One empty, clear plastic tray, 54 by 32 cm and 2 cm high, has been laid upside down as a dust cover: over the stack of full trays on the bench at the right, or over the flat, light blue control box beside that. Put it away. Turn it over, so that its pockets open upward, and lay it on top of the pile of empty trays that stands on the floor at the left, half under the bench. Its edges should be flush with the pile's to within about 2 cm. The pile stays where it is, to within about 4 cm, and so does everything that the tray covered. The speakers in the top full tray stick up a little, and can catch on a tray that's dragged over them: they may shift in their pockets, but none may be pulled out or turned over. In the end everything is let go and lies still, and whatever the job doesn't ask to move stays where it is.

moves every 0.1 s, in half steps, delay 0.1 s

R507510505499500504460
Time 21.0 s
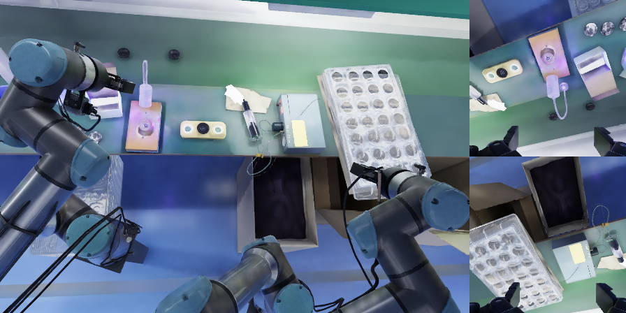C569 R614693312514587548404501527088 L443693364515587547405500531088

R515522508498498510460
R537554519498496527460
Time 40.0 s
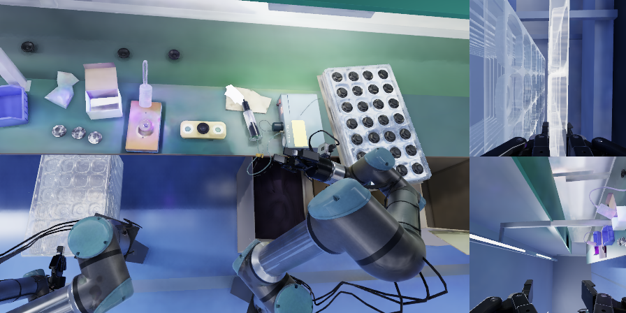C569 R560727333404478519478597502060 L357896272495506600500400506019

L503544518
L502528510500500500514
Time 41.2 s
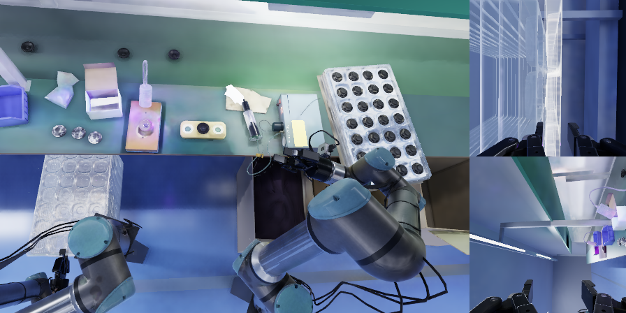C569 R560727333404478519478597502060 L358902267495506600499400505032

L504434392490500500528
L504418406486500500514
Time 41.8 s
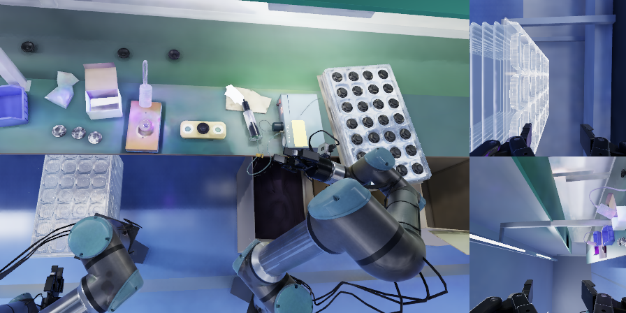C569 R560727333404478519478597502060 L359890251495511599499401511060

L502468484
L500482490
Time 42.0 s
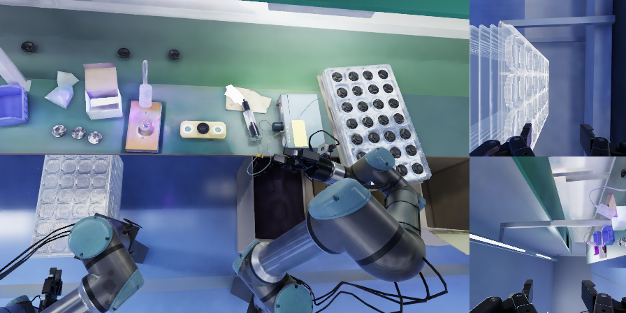C569 R560727333404478519478597502060 L359887249495513599499401513060

L499490494
L499494496
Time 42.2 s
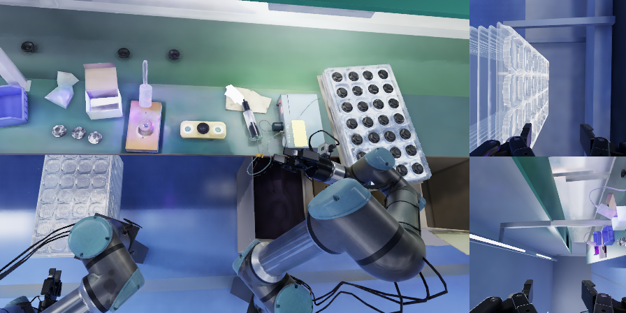C569 R560727333404478519478597502060 L359886248495514599499401514060

hold
hold
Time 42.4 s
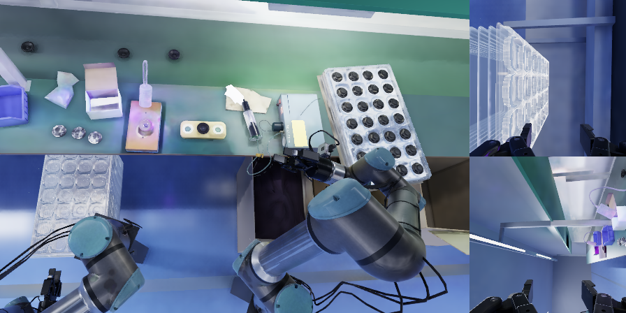C569 R560727333404478519478597502060 L359885248494514599499401514060

hold
hold
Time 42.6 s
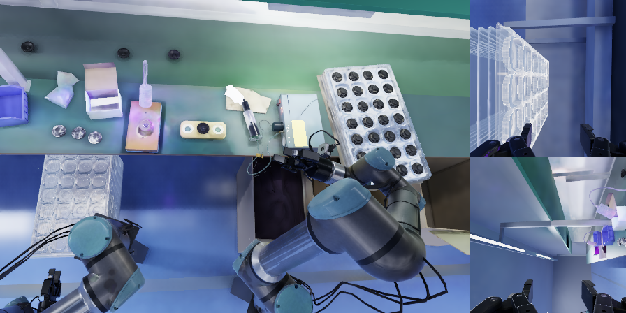C569 R560727333404478519478597502060 L359885248494514599499401514060

hold
hold
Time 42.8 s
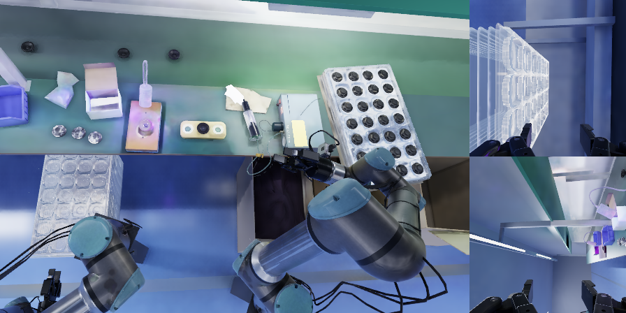C569 R560727333404478519478597502060 L359885248494514599499401514060

hold
hold
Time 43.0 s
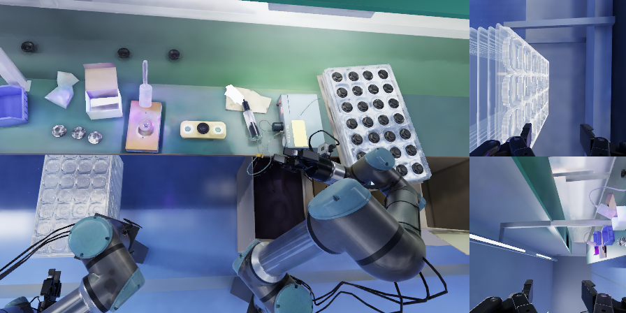C569 R560727333404478519478597502060 L359885248494514599499401514060

hold
hold
